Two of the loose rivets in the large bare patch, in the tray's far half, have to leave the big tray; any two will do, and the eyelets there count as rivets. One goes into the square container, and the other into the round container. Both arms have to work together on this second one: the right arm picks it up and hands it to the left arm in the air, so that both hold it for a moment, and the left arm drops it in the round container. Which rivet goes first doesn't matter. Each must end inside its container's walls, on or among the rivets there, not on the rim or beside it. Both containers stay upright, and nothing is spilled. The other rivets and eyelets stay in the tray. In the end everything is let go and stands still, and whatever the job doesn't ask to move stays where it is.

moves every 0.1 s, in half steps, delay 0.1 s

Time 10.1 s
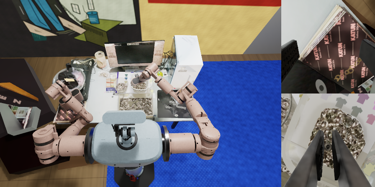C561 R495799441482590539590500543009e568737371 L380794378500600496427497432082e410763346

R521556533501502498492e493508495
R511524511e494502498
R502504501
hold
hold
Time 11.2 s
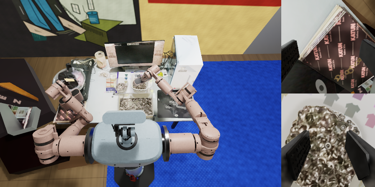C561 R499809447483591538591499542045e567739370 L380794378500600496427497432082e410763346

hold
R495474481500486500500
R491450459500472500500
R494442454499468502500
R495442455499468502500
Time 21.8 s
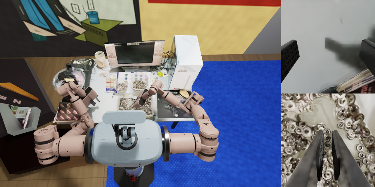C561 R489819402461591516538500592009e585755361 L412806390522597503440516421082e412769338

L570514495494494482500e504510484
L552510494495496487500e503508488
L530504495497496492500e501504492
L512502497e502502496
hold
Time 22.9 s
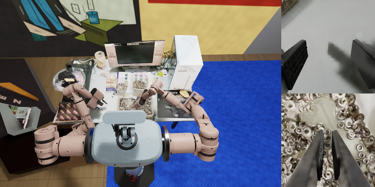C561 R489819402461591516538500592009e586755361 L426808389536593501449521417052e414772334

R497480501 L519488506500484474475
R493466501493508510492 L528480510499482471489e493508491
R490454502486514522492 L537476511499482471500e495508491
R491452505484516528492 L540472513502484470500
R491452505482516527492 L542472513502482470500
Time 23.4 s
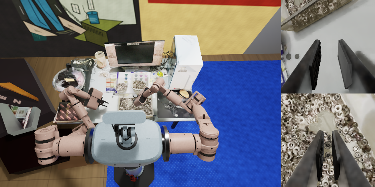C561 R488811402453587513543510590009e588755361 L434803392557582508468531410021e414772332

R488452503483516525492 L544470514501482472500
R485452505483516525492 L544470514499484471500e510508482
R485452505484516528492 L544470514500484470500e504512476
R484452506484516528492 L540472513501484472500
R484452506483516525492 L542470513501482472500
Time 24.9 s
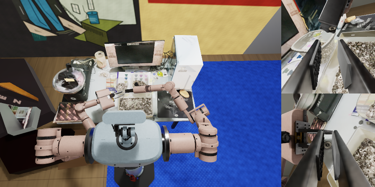C561 R473773406409540514541578547009e592768349 L467779404586521547541528413021e431775307

R496496498 L506498501e496506490
Le491506496
hold
hold
hold
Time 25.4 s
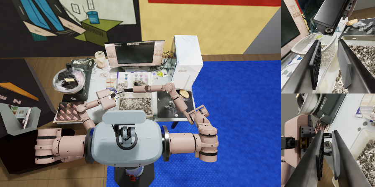C561 R472772406408537514540580545009e591769347 L469778404585519548543527414021e431776304

L504496500
L508490501
L508488501e476514494
L508490501e466522492
L508496501
L507496503
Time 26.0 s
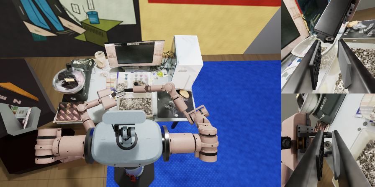C561 R472772406408537514539580545009e591769347 L471776405585519549543527414021e428778303

L506494502e471516496
L504496502e460520492
hold
hold
hold
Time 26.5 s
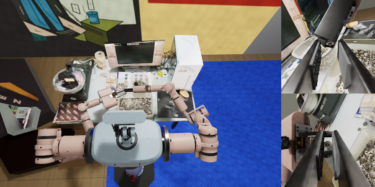C561 R472772406408537514539580545009e591769347 L472774405585519549543527414021e424781302

hold
L503500499500500500479
L503500499500500500479
L500500500498500499491
L500500500500500500491
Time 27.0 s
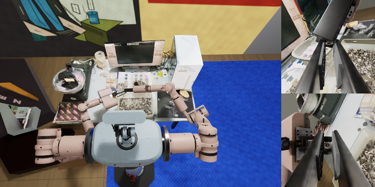C561 R472772407408537515539580545009e591769347 L472775405585519549543528414009e424781302

L500500500500500500491
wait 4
R500500500501500498518
R500500500500500500518
R500500500498500499507
hold
hold
hold
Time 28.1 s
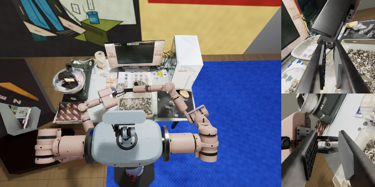C561 R472771406408537514540580545026e592769348 L472775405585519548543527414009e424781302

R506496502
R512492503
R523482508
R532474511
R548462516
R561454519
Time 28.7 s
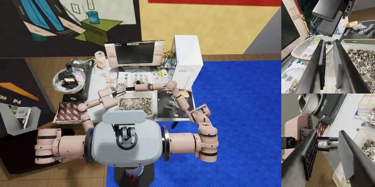C561 R476768407408538514540580545026e594768349 L472775405585519548543527414009e424781302

R561456519
R555460519
R532476511
R511492505
hold
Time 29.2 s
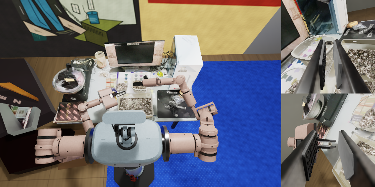C561 R489758412409538515540580545026e603762353 L472775405585519548543527414009e424781302

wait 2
L505504504497502501491e498500510
L515516515490506504491e492496534
L526528531482510512491e485490565
L530538547474512521491e478482593
L521544559469510528491e474470613
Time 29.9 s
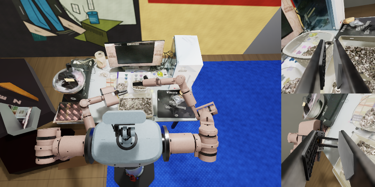C561 R489758412408538514540580545026e603762353 L476780409586529541537519409009e421779312

L502546568467506536491e473456621
L480540574467498542491e471444625
L454530578470490546491e470434618
L435518577475486544491e471430605
L427506569481484540491e476432588
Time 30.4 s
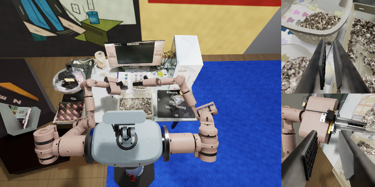C561 R489758412408538514540580545026e603762353 L472792426569568526535501406009e415767340

L434496554487484531491e482444564
L455492533492488518491e488464538
L480492516499496506491e496484516
L497498503
hold
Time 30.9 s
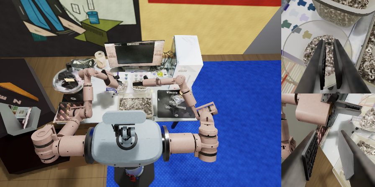C561 R489758412408538514540580545026e603762353 L461792435552582526544500410009e411757353

hold
hold
L496520509e496500500
L492566525e487506499
L488602529e482510497
L487588521e486508498
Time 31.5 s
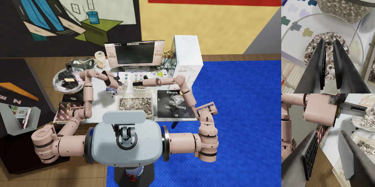C561 R489758412408538514540580545026e603762353 L460798438551582526543501410009e410757352

L492540508e493502501
L498508499
hold
hold
hold
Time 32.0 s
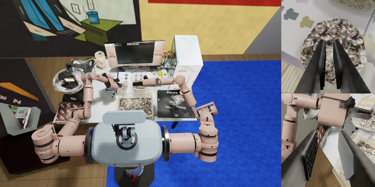C561 R489758412408538514540580545026e603762353 L458810440551582525544500410009e408759352

hold
L500500500500500500519
L500500500500500500519
L500500500500500500509
hold
hold
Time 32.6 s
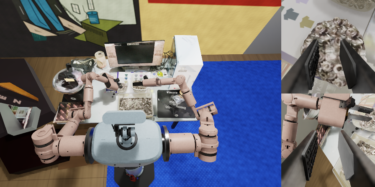C561 R489758412408538514540580545026e603762353 L458810440551582525544500410027e408759352

hold
L494486498
L489470495
L480444491
L472424488
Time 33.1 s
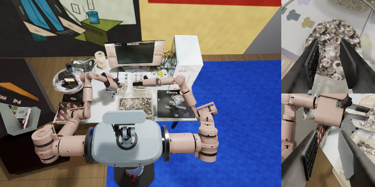C561 R489758412408538514540580545026e603762353 L457805439551582525544500410027e408759352

L472420488
L472422488
L477436492
L483452495
L491474496e485492509
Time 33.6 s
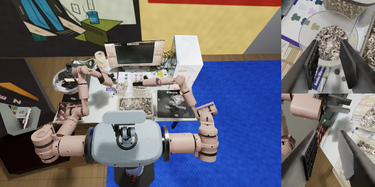C561 R489758412408538514540580545026e603762353 L450787436551582525544500410027e405755355

L496492500e487498505
hold
hold
hold
hold
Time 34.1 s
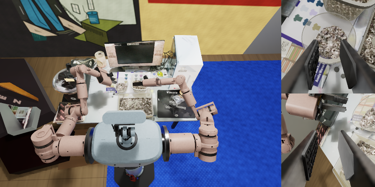C561 R489758412408538514540580545026e603762353 L449784436551582525544500410027e404755356

hold
hold
hold
hold
hold
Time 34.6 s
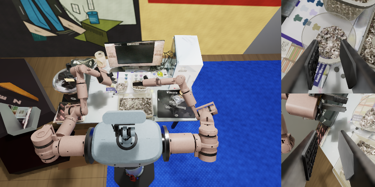C561 R489758412408538514540580545026e603762353 L449784436551582525544500410027e404755356

hold
hold
hold
hold
hold
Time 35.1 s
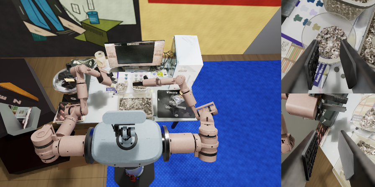C561 R489758412408538514540580545026e603762353 L449784436551582525544500410027e404755356

done
